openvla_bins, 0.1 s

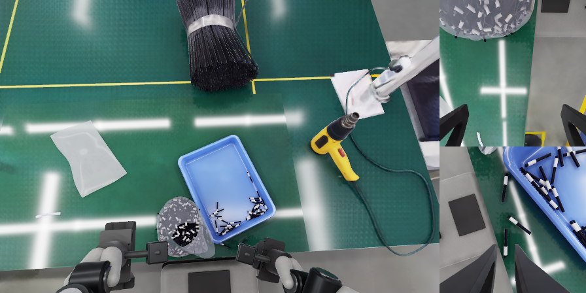R 95 309 725, -47 15 87, 26 -92 30, 17. L -221 254 601, -4 31 95, 7 95 -31, 89. Camera 852, 3 -32 -95

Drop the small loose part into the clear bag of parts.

127 129 131 128 126 130 50 128 128 128 128 128 128 253
